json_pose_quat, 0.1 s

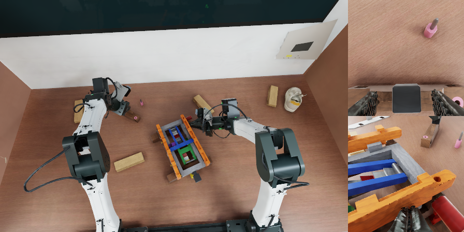R 424 -59 104, 16 92 -35, 98 -18 0, 0. L 565 261 81, 44 -26 -86, -52 -85 -1, 50. Camera 57 43 865, 48 -3 -88, -7 -100 -1
{"right": {"position": [0.424, -0.059, 0.104], "rotation": [0.366, -0.630, -0.528, -0.437], "gripper": 0.000}, "left": {"position": [0.565, 0.261, 0.081], "rotation": [0.068, 0.927, -0.264, 0.259], "gripper": 0.050}}

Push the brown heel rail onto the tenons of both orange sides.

{"left": {"position": [0.563, 0.261, 0.065], "rotation": [0.068, 0.931, -0.257, 0.251], "gripper": 0.051}}
